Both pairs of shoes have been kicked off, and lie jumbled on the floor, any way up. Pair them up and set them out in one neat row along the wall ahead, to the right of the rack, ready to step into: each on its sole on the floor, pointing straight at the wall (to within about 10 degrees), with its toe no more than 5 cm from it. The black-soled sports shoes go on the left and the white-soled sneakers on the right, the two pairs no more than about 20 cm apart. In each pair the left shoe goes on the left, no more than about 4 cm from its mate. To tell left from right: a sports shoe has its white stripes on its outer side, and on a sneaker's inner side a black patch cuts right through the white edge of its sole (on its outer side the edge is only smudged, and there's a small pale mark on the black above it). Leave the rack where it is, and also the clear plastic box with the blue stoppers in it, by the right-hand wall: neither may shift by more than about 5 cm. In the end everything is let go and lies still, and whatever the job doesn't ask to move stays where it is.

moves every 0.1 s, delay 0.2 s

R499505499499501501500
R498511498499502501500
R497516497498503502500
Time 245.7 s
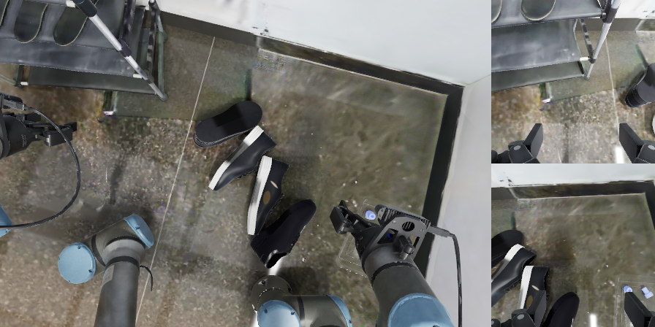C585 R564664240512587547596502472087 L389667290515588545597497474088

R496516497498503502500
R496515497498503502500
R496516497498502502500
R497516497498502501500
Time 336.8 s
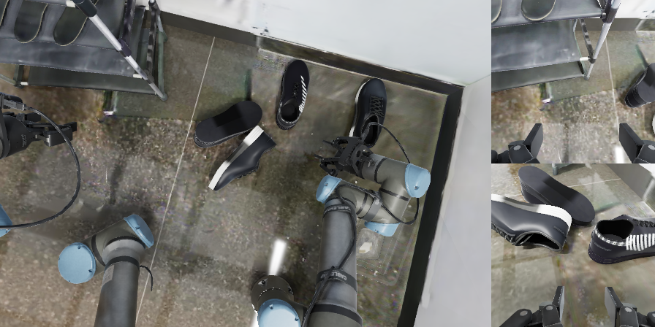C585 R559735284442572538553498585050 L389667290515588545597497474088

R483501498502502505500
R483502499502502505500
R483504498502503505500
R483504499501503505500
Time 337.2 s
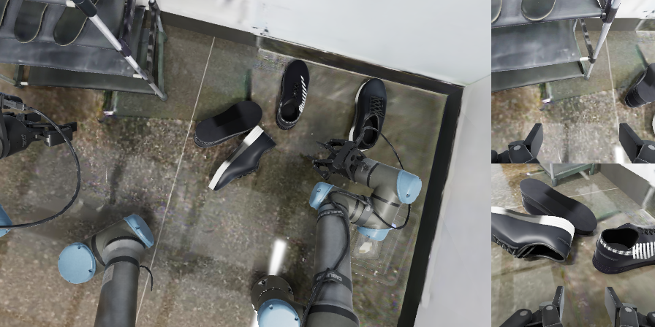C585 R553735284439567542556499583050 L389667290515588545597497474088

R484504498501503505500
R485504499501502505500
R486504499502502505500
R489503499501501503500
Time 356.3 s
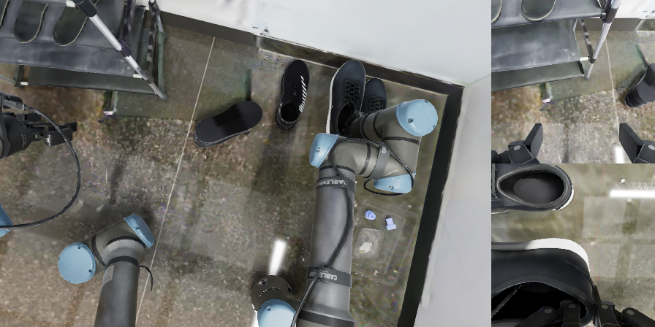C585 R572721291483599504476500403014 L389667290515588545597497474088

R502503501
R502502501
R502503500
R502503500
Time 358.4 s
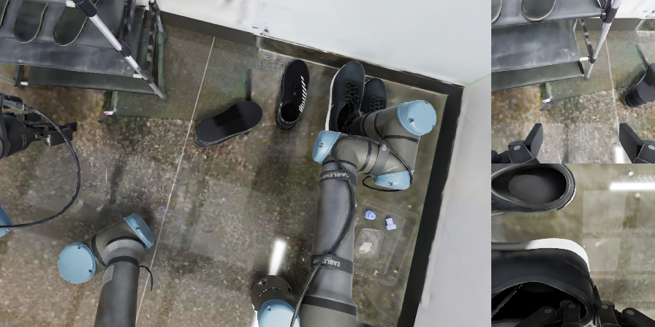C585 R573728294479598504472498404014 L389667290515588545597497474088

R500515504
R500514503
R500516502
R501516502
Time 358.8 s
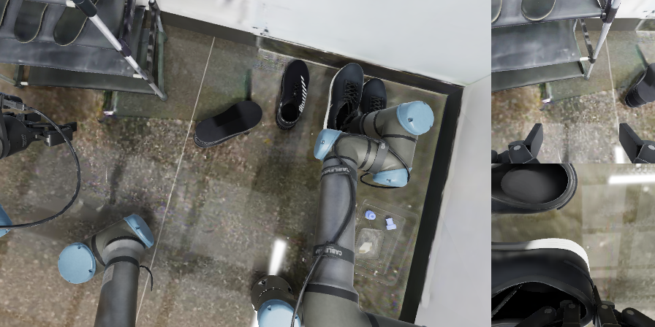C585 R573733296476597505470497405014 L389667290515588545597497474088

R501516502
R500515502
R500511502
R500510501
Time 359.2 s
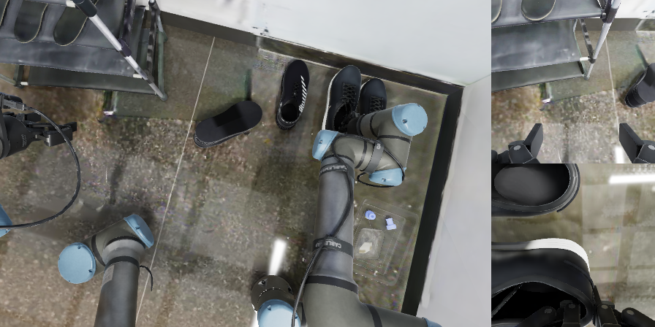C585 R574739297476597505470497405014 L389667290515588545597497474088

R500510502
R500511501
R500510502
R500509501
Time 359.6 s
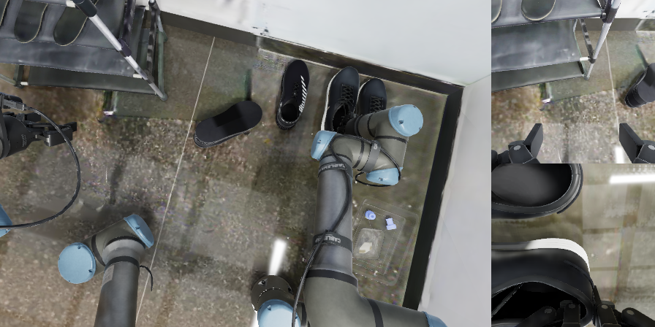C585 R574743297476597505470497405014 L389667290515588545597497474088

R500508501
R500507501
R500506501
R500506501
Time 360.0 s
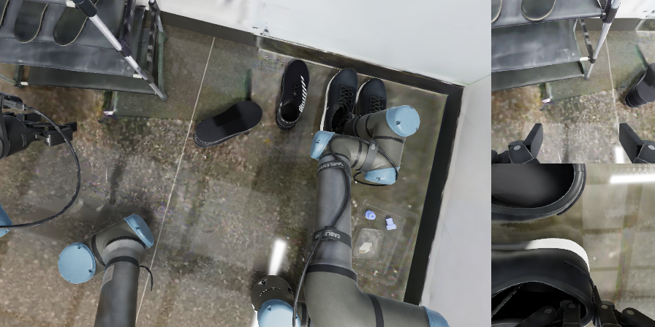C585 R574746298476597505470497405014 L389667290515588545597497474088

R499504501
R500504501
R500504501
R500505501
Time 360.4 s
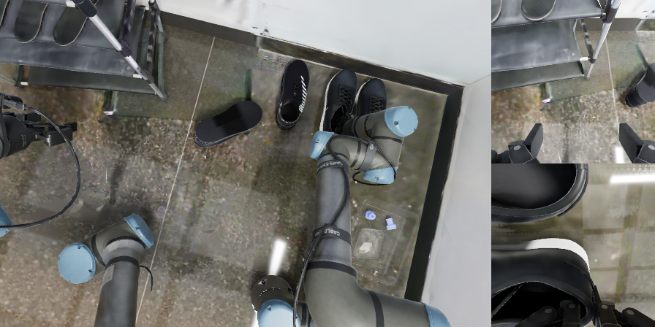C585 R574748298476597505470497405014 L389667290515588545597497474088

R499504500
R499503500
R500503500
R500503501
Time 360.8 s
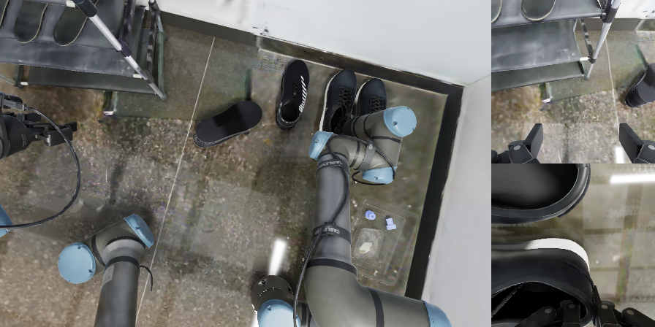C585 R574749298476597505470497405014 L389667290515588545597497474088

R500503501
R500503501
R500503501
R500503500
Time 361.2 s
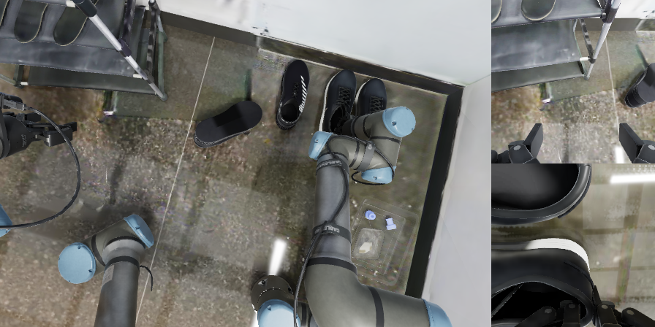C585 R574750298476597505470497405014 L389667290515588545597497474088

R499502500
R499502500
R500503501
R500503501
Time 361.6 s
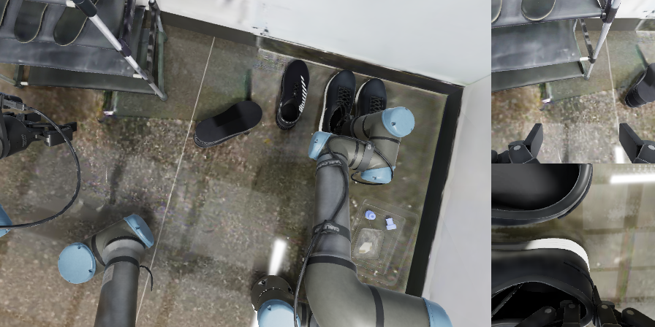C585 R574751298476597505470497405014 L389667290515588545597497474088

R500502501500500500536
R500500501500500500535
R499500500500500500535
R499500500500500500525
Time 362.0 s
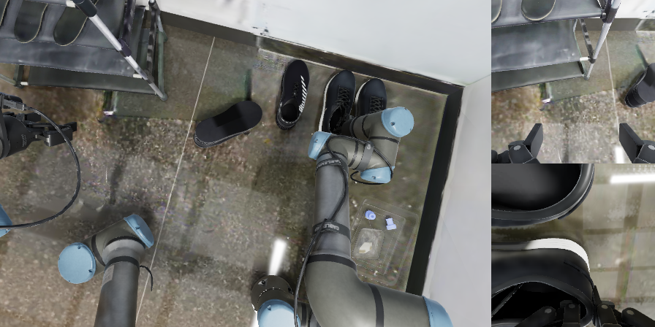C585 R574752299476597505470497405020 L389667290515588545597497474088

R499500500499500500513
hold
hold
hold
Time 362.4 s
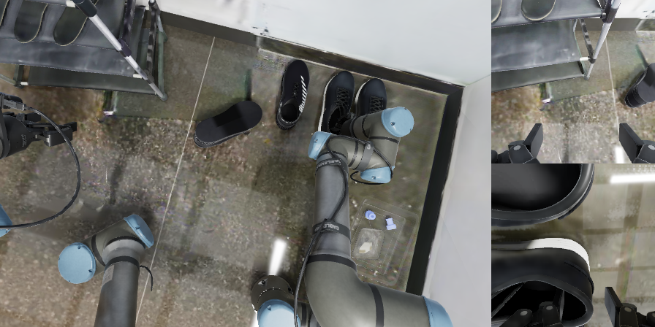C585 R574752299476597505470497405050 L389667290515588545597497474088

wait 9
R501497500
R502493500
R503488499
R504484499
R504482499
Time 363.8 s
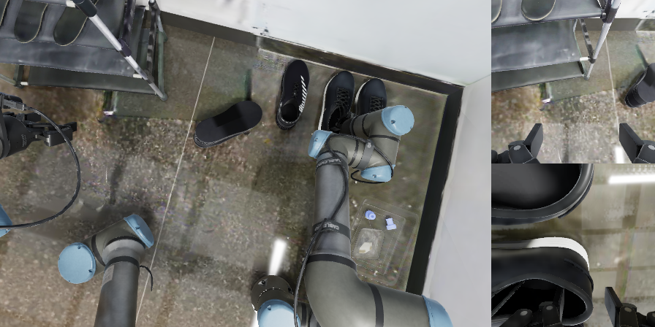C585 R574751298476597504470496405050 L389667290515588545597497474088

R503487500
R499487500501499500537
R496486500501498500537
R494482500501497500536
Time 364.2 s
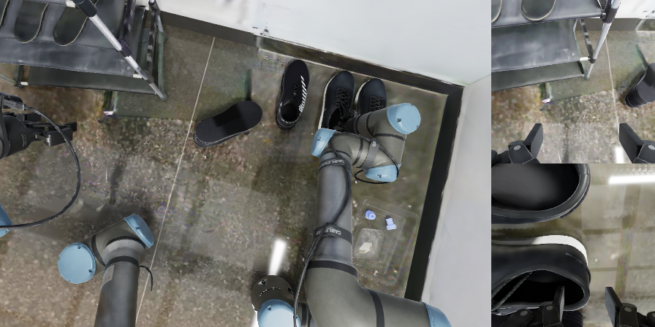C585 R575746298476597504470496405051 L389667290515588545597497474088

R493483500501497500523
R494486500500498500511
R491489501500498500500
R488491501500497500500
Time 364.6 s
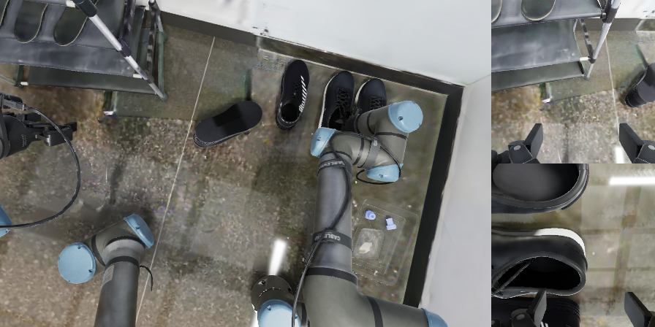C585 R573741298476597504473497404087 L389667290515588545597497474088

R485491501501496500500
R485491500501496500500
R485492500500497501500
R486492500500497501500
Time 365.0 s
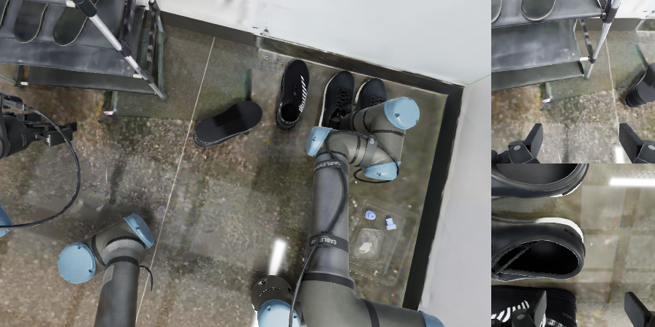C585 R569738298476597503476497403087 L389667290515588545597497474088

R485494500500497500500
R485495501501496500500
R484497500500496500500
R484497501500496500500
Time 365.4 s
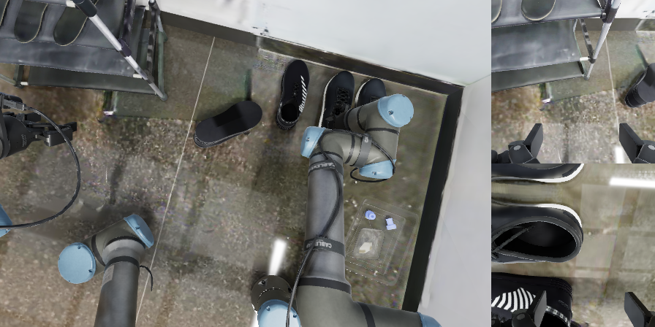C585 R563736298475597502480497402087 L389667290515588545597497474088

R483497500500497500500
R484497500501497500500
R484497500501497501500
R488497500500497501500
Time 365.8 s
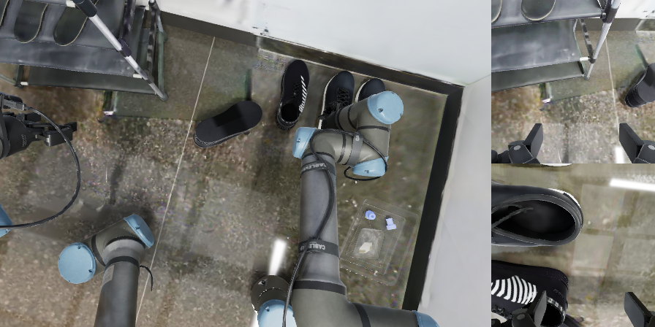C585 R557735299475597500485496401087 L389667290515588545597497474088

R488498500500497500500
R487498500500497500500
R483498501501497500500
R484498501501497501500
